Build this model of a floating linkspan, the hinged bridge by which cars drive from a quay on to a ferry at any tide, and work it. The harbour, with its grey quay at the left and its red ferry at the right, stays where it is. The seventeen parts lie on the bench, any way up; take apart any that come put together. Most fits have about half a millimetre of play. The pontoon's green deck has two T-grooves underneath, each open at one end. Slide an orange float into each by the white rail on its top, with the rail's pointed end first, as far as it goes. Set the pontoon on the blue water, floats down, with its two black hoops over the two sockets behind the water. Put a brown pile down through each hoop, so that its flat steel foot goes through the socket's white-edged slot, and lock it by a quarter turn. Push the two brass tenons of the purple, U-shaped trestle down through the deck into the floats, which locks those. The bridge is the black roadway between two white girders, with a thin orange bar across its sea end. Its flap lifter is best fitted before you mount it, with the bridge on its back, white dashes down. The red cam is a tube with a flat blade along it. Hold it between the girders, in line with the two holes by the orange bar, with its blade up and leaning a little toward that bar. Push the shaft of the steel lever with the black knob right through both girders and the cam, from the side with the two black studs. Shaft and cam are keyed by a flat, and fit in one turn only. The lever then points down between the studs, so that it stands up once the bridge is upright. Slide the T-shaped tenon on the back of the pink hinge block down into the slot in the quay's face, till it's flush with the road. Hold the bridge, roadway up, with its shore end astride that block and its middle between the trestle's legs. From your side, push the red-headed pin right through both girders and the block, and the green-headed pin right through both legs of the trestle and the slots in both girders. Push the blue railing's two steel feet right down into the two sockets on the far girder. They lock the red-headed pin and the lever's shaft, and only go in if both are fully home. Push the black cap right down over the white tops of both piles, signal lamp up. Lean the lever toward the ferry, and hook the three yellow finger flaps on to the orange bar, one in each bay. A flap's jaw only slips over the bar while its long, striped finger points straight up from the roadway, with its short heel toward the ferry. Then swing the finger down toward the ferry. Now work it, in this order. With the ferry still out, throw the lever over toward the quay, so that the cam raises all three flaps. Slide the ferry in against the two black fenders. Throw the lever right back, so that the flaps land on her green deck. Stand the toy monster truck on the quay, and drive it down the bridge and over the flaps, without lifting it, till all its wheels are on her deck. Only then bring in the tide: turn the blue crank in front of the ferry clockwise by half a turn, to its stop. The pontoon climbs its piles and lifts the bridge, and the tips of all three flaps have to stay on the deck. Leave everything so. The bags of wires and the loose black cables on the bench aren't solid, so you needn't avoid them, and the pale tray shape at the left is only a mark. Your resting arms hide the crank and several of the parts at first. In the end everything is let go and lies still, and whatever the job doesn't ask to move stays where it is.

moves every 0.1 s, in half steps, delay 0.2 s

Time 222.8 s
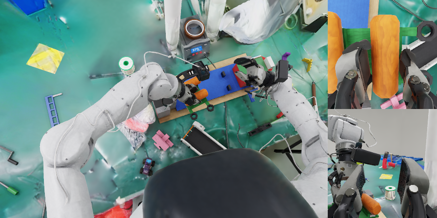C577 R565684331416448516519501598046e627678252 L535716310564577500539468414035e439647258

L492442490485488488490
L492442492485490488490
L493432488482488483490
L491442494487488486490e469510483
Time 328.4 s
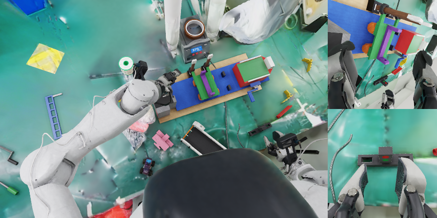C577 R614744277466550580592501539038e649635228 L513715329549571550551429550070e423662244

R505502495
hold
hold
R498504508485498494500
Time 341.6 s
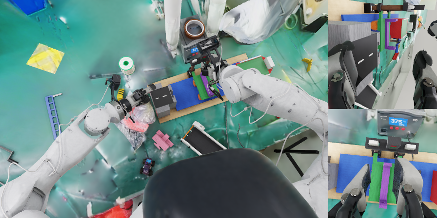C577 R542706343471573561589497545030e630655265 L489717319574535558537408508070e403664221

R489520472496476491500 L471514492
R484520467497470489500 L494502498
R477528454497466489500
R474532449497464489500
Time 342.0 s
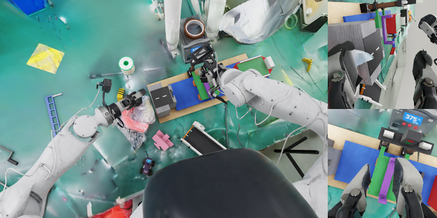C577 R539709337465576555580493560030e631655264 L482719316577527558534406500070e402665217

R475534448495464488505
R474532449495464488505
R475526456497464489500
R478524459497464489500
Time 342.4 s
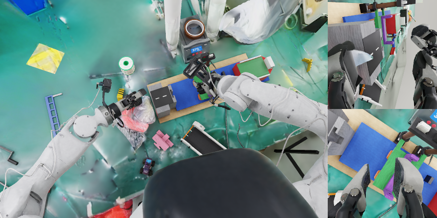C577 R534715328459580543561489578033e631655264 L482719316577527558534406500070e402665217

R480524461497464487500
R479526463497464487500
R475530456497466489500
R474534449497466489500e480522511
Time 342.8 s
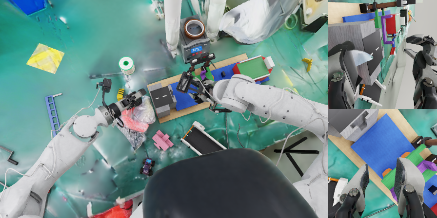C577 R529719319455584530537487592034e629655266 L482719316577527558534406500070e402665217

R474532449497464489500e478522513
R475528454497464489500
R480526461497464489505
R481526464497464489505
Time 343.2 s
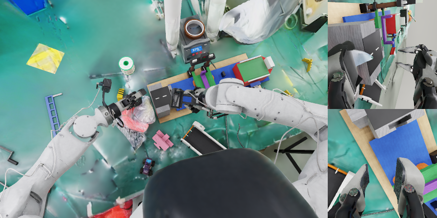C577 R524725309456588517510486599034e625658269 L482719316577527558534406500070e402665217

R479526463497466487500
R476528458497466487500
R472530451497464489500
R473534449497464489500
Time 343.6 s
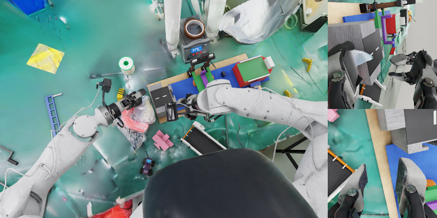C577 R518731299461592503480489597039e618660274 L482719316577527558534406500070e402665217

R475530454497464487500
R480526459497464487500
R480522466497464489500e454516516
R483522471499468489500e457514513
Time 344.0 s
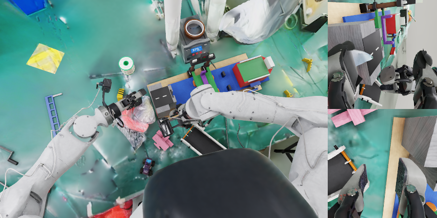C577 R513736289470595491455494589039e609662278 L482719316577527558534406500070e402665217

R487516480498480493500
R491514481499486496500
R494512486499488496500
R494512484499488496500
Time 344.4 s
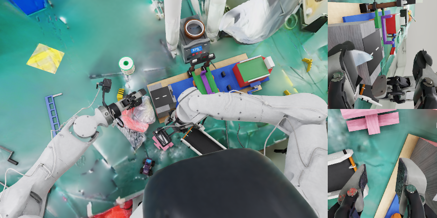C577 R511739284476596486441497581039e603664280 L482719316577527558534406500070e402665217

R495510488499490496500
R496510491499492496500e482488512
R496508491499492496500e482484512
R496508493501492496500
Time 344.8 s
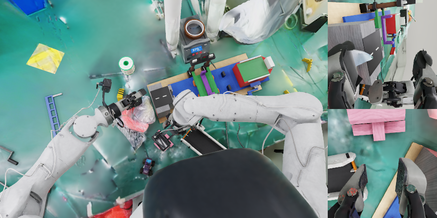C577 R509741281480596483434499575039e599664282 L482719316577527558534406500070e402665217

R494508490501494498500
R498506493
R501504496e494488507
R502504499e494488507
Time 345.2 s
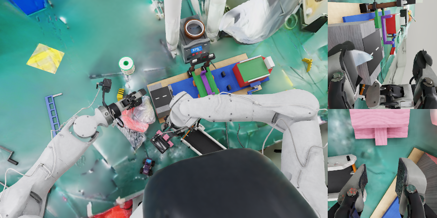C577 R508742280482597483432500573039e597663283 L482719316577527558534406500070e402665217

hold
hold
hold
hold
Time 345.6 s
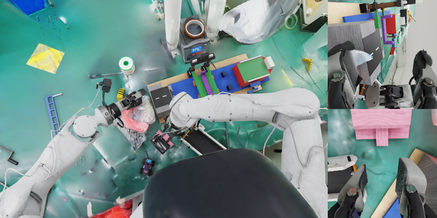C577 R509742280482597483431500573039e597662284 L482719316577527558534406500070e402665217

R497520497501498498500
R493536494
R493544488
R493546488
R492544490499500498500e477510502
R494542490e476506504
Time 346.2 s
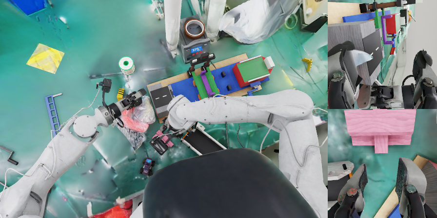C577 R507749279483597483431500572039e594665283 L482719316577527558534406500070e402665217

R497530497
R496522499
R497512497
R501506498
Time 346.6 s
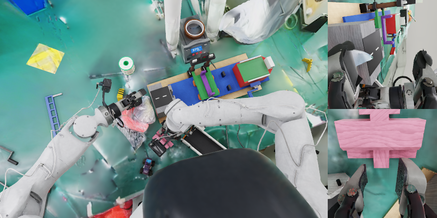C577 R506756277484597483431501572039e591667283 L482719316577527558534406500070e402665217

R500502500500500500461
R500502500500500500461
R500502500500500500475
R501502498500500500482
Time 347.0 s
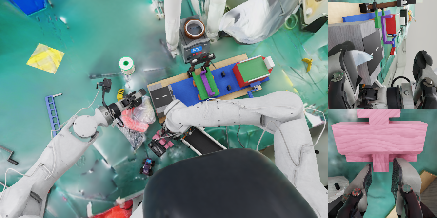C577 R506756277484597483431501572020e590667283 L482719316577527558534406500070e402665217

R502500499500500500482
R502500499500500500482
R500486500
R500470500
R499460502
R496456505e503466513
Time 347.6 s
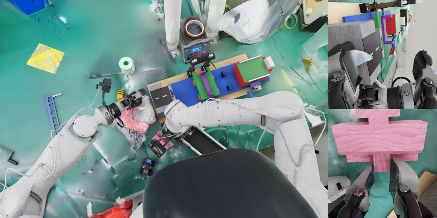C577 R506755276484597482430502572020e591666283 L482719316577527558534406500070e402665217

R497472503e499474510
R499488504
hold
hold
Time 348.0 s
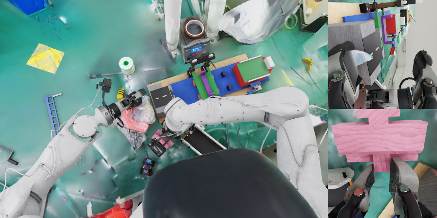C577 R506750277484597483431501572020e591662285 L482719316577527558534406500070e402665217

R499496502
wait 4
R507456519500504500490
R517414538500510500490
R517394559504514501490
R520396562504516501490
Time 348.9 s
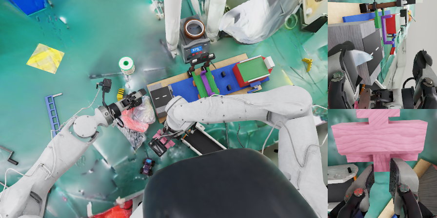C577 R507744278484597482432503573020e593659285 L482719316577527558534406500070e402665217

R523402567502516501490
R528404572502518501490
R533416584504522501490
R537426593504524501490
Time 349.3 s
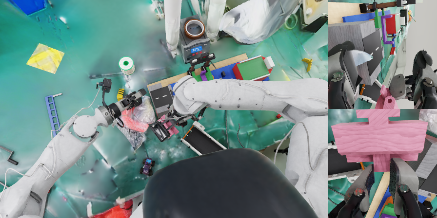C577 R512724289482597483441503580020e600648286 L482719316577527558534406500070e402665217

R536460589502524501490
R532486581502522501490
R532502571500522500490
R521500545500514500490
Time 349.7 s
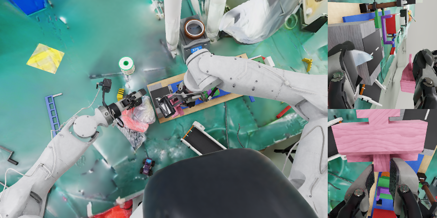C577 R519713308479597488455501589020e605641285 L482719316577527558534406500070e402665217

R519516538500512500490
R516528540500512500490
R520534541501512498490e496506501
R516528533498510499490
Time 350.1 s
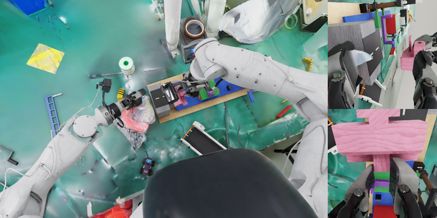C577 R523714316477597490463501593020e606641285 L482719316577527558534406500070e402665217

R513522527499508498490
R508512517
R504516507
R503520505
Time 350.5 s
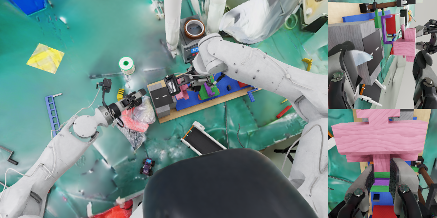C577 R525719322477597491470502595020e605642285 L482719316577527558534406500070e402665217

R503520505500502500490
R503518503
R503518505
R505518505
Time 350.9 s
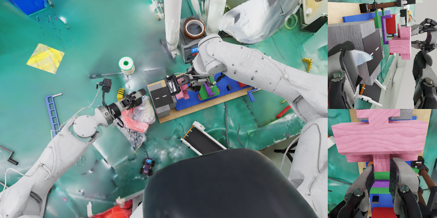C577 R526722323477597491470501595020e605644285 L482719316577527558534406500070e402665217

R503516505
R501510502
R502506501
R502504501
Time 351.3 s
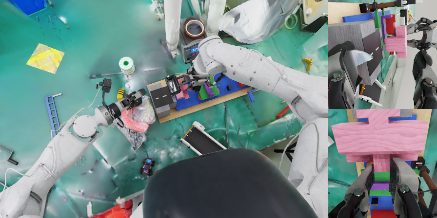C577 R526724324477597491471501596020e605645285 L482719316577527558534406500070e402665217

hold
R501508502500502500490
R501512502
R501510502
R499504502
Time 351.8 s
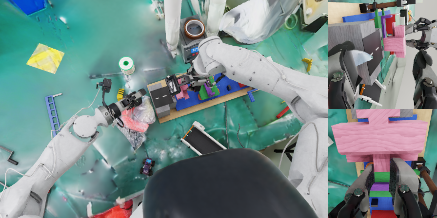C577 R526725324477597491471501596020e604645285 L482719316577527558534406500070e402665217

R499504502
R500506500
R500508500
R500510500
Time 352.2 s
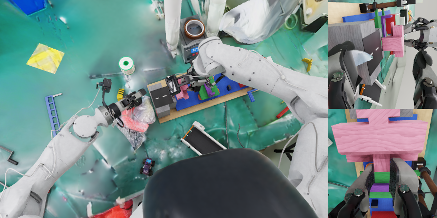C577 R526726324477597492471501596020e604646285 L482719316577527558534406500070e402665217

R499512502
R499512502
R500508500e498492501
Re499490502
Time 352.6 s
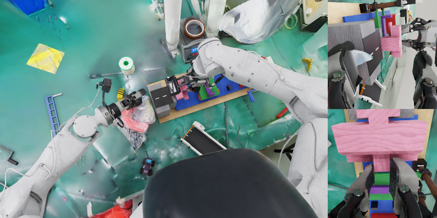C577 R526728324477597492471501596020e604646285 L482719316577527558534406500070e402665217

hold
hold
hold
R500508500
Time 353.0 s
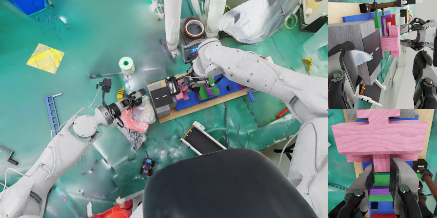C577 R526728324477597492471501596020e604646285 L482719316577527558534406500070e402665217

R500514500
R502520501
R502520501
R502520501
R500520500
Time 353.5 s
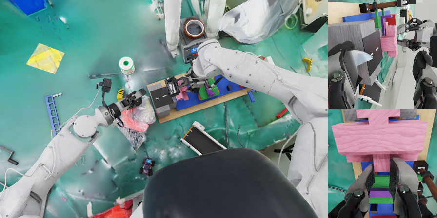C577 R526731324477597492471501596020e603647285 L482719316577527558534406500070e402665217

R500520500
R502520501
R502514501
R502512501e497492503
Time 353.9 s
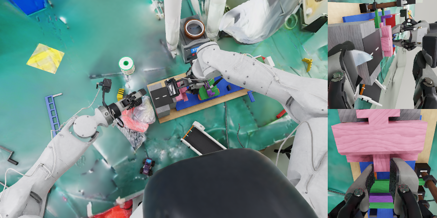C577 R526735324477597492471501596020e602648286 L482719316577527558534406500070e402665217

R502514501e495490503
R502514501
R502520501
R502524499
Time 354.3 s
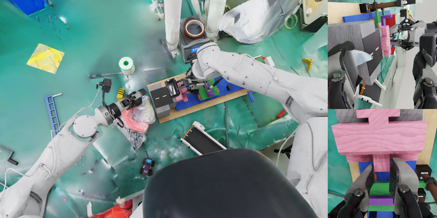C577 R526735324476597491471501596020e602648286 L482719316577527558534406500070e402665217

R500500500500500500490
R500500500
R500492500
R502492501
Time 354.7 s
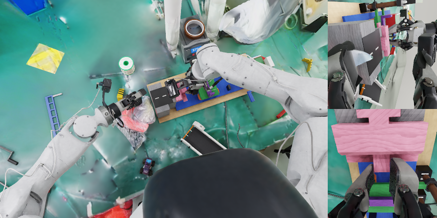C577 R526736324476597492471501596020e602648286 L482719316577527558534406500070e402665217

R499494502
hold
hold
R502498501502500501515
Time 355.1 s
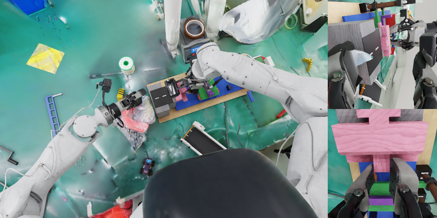C577 R526735324476597491471501596020e602648286 L482719316577527558534406500070e402665217

R502498501502500501515
R500500500500500500512
hold
hold
hold
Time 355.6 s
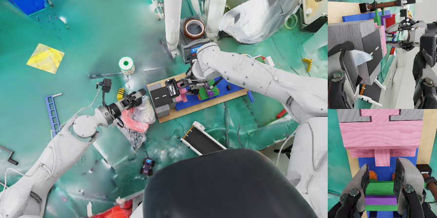C577 R526735324476597492471501596033e602647286 L482719316577527558534406500070e401664217

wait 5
R504488501 L520488481490498508493
R506478502 L539476463480496513493
R507476504 L546464461481498509495
R511458505 L547470459478498513493
R515438506 L546474454472496519494
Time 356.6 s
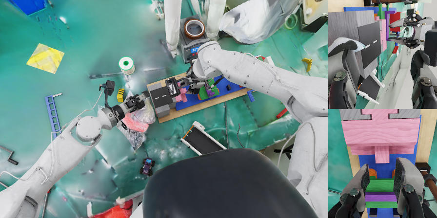C577 R526733324476597492471501596033e603646286 L486717312574537556539408510064e399662216

R511454507 L536476468483498510500
R505456505 L538478469488500507490e503504503
R506448500 L540490459480496513491
R507440504 L556482453481498509494
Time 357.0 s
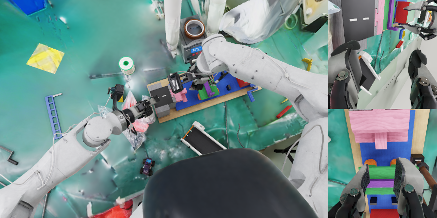C577 R528724325476597491471501596033e605641285 L493713305568553551547415525057e398659217

R505466504 L554488455478498513493
R501488502 L550494454471496517493
L557496451473496515488
L559502452475496514491
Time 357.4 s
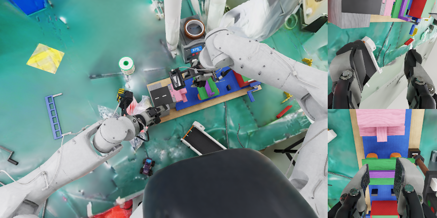C577 R529715326476597492471501596033e607638285 L502713295559568543554427542046e401661220

L548506461480498511495
L548512461480498511492e539508546
Re498486501 L547520457475496514493e546496558
Re498486501 L536518466482500512495
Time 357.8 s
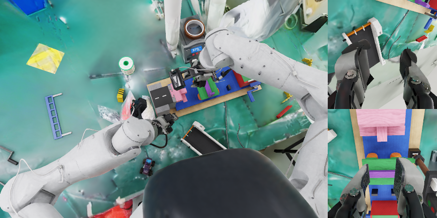C577 R529715325476597492471501596033e607637285 L513714285550581530559443557034e411667230

L536522468482498514500
L540534461474496518500e554484558
L538524467480500511500e541466555
L527528478487498511500
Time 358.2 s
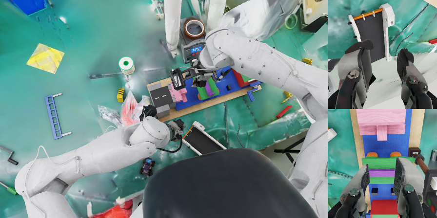C577 R529715326476597492471501596033e607636285 L521719276541590515562460567029e420667239

L531538469484496512500
L543544456480498513500e560480545
L526528474487500509500e538466537
L519530482489500511500
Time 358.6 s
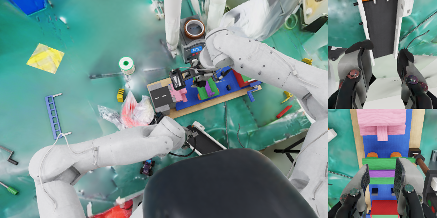C577 R529715325476597492471501596033e607636285 L528726269534594505563474573029e429663247

L526540474482496514500
L534542468480496513500e562486530
Re498486501 L525536476485496510500e551482524
Re498486501 L516530488491498510500
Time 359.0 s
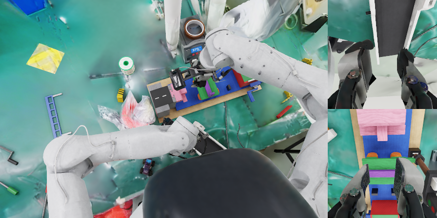C577 R529715325476597492471501596033e607635285 L534733264527596493563487577029e438660253

L512526487492500506500
L511522489493500504500
L509518488493500504500e524486511
L509514490e522480512
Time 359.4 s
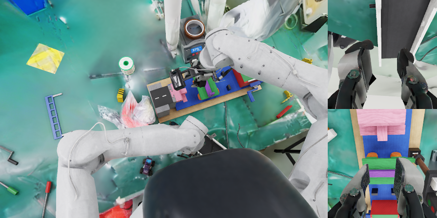C577 R529715325476597492471501596033e606634285 L537737261523597488563495578029e446659256

L503512497499500504500
L503512497
L505510495497498503500
L506510493e519486507
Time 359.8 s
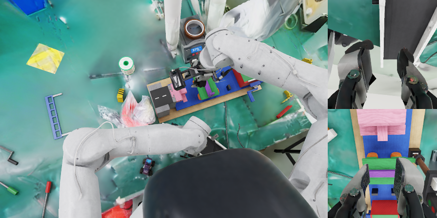C577 R529715325476597492471501596033e606634285 L538740260521597486563498578029e449657257

L504510493497500503500e516482509
L498506499
Re498490501
Re498490501
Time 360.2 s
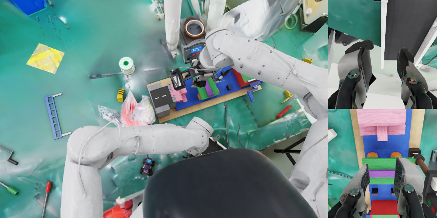C577 R529715325476597492471501596033e606634285 L539741259520597484562500578029e452656258

hold
hold
hold
hold
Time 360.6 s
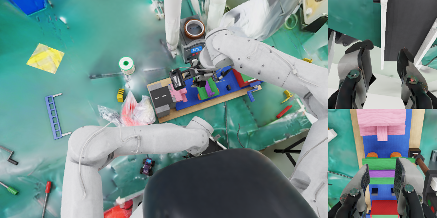C577 R529715325476597492471501596033e606633285 L539741259520597484562500578029e452657258

L506522491500504500500
L511542484501506498500
L509548482
L508544486
L509540490e521508498
L508538492e521506498
